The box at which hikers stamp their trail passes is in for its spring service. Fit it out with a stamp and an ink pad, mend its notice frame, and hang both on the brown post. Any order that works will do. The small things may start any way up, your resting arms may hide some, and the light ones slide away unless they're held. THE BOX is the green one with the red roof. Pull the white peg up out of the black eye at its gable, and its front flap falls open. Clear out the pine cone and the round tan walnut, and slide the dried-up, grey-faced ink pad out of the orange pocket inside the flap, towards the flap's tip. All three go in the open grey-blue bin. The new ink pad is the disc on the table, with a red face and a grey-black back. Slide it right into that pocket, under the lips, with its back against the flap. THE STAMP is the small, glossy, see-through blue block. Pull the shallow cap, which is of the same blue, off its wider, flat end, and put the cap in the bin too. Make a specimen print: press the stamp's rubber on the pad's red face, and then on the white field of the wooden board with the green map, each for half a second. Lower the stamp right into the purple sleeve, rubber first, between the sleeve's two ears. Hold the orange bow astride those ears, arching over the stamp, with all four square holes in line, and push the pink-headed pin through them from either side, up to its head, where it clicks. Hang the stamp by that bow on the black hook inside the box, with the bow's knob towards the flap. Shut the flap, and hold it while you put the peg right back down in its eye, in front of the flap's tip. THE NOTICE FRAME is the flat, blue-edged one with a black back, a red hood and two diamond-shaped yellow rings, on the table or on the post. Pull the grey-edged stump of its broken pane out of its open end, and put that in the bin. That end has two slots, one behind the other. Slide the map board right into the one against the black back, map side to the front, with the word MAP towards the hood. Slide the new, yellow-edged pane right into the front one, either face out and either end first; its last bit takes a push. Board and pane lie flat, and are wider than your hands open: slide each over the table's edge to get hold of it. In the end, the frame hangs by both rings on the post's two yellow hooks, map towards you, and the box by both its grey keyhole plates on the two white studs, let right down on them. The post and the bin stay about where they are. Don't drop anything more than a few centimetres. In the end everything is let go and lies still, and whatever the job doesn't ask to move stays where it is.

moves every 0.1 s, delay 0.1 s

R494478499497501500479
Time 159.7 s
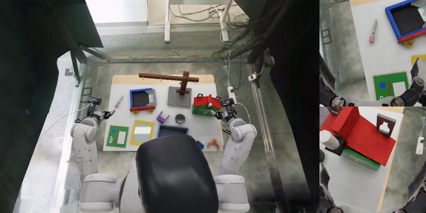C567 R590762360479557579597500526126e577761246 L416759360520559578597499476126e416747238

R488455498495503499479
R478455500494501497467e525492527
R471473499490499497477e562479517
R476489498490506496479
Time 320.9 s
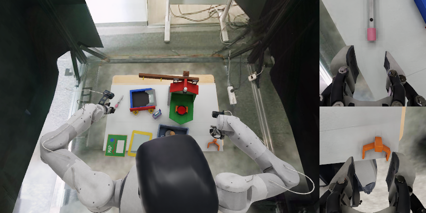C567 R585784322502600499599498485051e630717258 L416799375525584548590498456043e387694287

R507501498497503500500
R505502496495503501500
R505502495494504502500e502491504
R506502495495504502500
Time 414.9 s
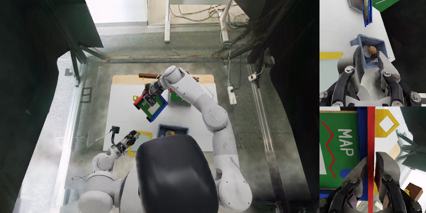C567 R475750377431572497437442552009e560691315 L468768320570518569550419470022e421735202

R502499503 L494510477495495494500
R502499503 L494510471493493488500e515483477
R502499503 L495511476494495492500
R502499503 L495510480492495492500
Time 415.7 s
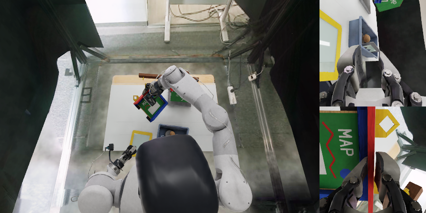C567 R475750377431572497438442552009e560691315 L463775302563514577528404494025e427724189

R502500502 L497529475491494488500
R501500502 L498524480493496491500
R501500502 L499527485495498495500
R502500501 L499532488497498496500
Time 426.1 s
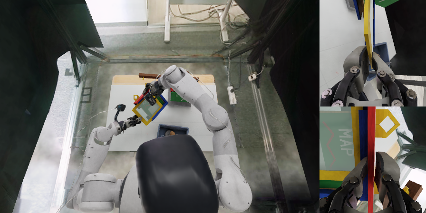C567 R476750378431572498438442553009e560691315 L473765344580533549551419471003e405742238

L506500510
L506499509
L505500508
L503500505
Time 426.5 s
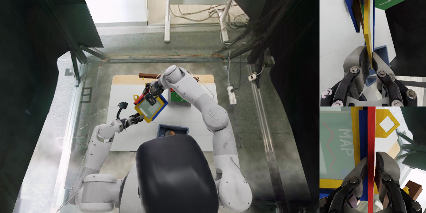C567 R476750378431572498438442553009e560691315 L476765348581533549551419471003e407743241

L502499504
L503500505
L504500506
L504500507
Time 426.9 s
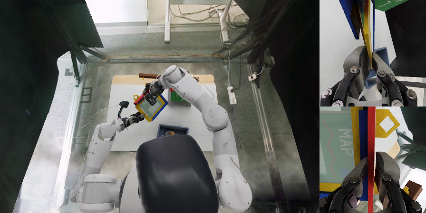C567 R476750378431572498438442552009e560691315 L477765350581533549551419471003e407744243

L502499505
R498500497 L501499503
R497500496
R497500496
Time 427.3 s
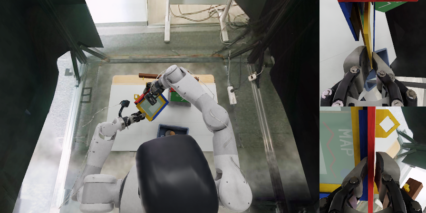C567 R477750379431573499438442553009e560691315 L478765351581533549551419471003e408744245

R497500496
R497500496
R497500496
R497500496
R497500496
R497500496
R497500496
R497500496 L499499501500500499516
R497500496 L499499501500500499516
R497500497 L499499501500499500512
hold
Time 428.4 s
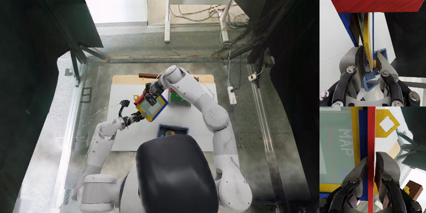C567 R476750378431572498438442552009e560691315 L478765351581533549550419470016e408744245

hold
hold
hold
L491499488
L482498475
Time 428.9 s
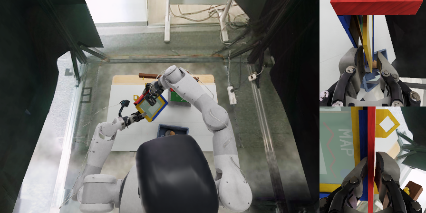C567 R476750378431572498438442552009e560691315 L478765350581533549551419471018e408744244

L483500478
L478499484499501501506
L471495486500501500506
L470496490
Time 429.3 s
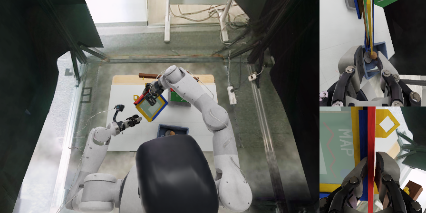C567 R476750378431572498438442552009e561691315 L469763343581532549550418471021e403740236

R501499500503505503492 L470497493500500501509
R502498501505509506492 L466495495500500501509
R504498497504508507492e537497499 L465496497499499501506
R502498495505508507492e532498498 L465496496499499501510
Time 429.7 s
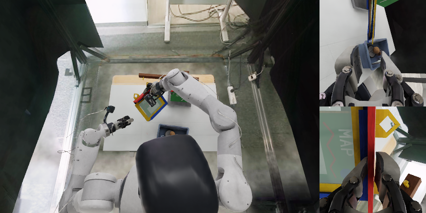C567 R476750379427568508446436555009e569692315 L457761340581532549550419471031e399736232

R505499497506509505492 L465495496500500501509
R504498498505508505492 L467496497500500501505
R500498496502504504492 L479498498
R501499497504507505492 L491500499
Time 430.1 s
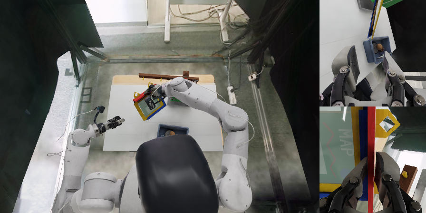C567 R477749378425562521457429555009e580692313 L445759339581532549550419471040e395733231

R504498501509513507492 L498501499e503503500
R505499498510513508492 Le503503500
R503499496509513508492
R504499498510513506492
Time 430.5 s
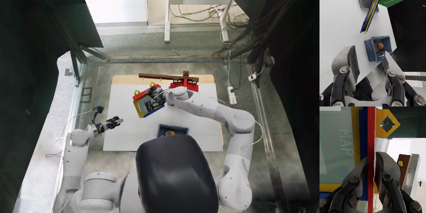C567 R479749379425550543475418552009e588697311 L443759339581533549551419471040e395733231

R504499499511513505492
R504500500511513505492e504520495
R504503500511513504492e500521496
R504502501511514503492
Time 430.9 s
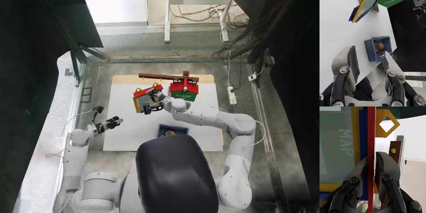C567 R481748380433536566491409540009e591703309 L443759339581533549551419471040e395733231

R502501501512513502492
R501502500512512501492
R502503502512513500492
R502503503512512499492
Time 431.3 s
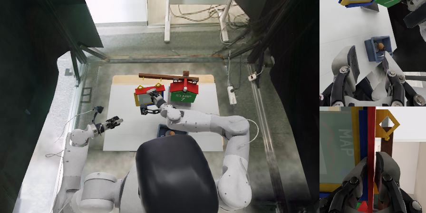C567 R483748382449520583499403523009e586709309 L443759339581533549551419471040e395733231

R502503504511511499492
R502503503508508499492
R502503503508508499492
R504501505510510498492
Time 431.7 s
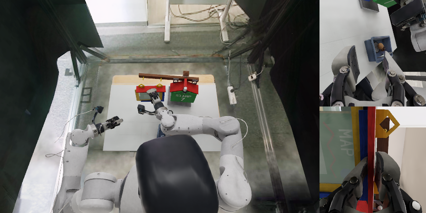C567 R484749384462508592500400509009e579714310 L443759339581533549551419471040e395733231

R502502504508508498492
R500502501504503499492e493509497
Re499506498
hold
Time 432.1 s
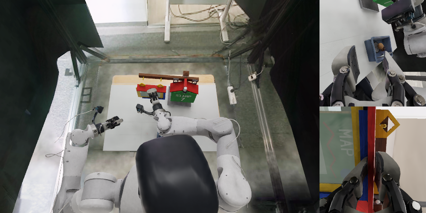C567 R484750385470501596498400501009e573717310 L443759339581533549551419471040e395733231

R501498501
R501498501
R501498501
R501498500
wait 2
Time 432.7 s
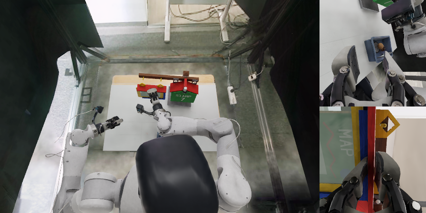C567 R484750385471501596498400500009e573717310 L443759339581533549551419471040e395733231

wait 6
R501500510499501500492
R502500520
R502499516
R501500511
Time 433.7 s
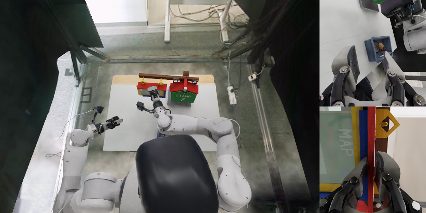C567 R485750390471501596499400501009e573717310 L443759339581533549551419471040e395733231

R499501511
R500502511
R500504509
R499504508
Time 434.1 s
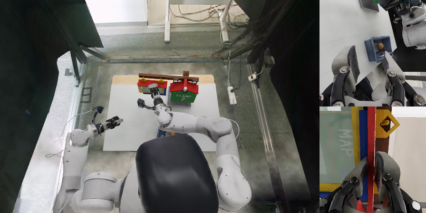C567 R486750394471501596498400501009e572717310 L443759339581533549551419471040e395733231

R500504508
R499503504
R499505501
R498507499
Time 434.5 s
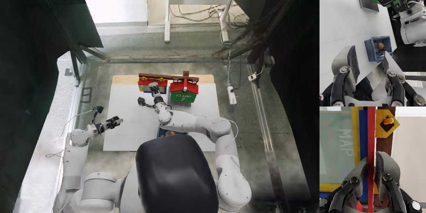C567 R486751397472501596498400501009e571717310 L443759339581533549551419471040e395733231

R498509499
R498509499
R500508499
R500507499
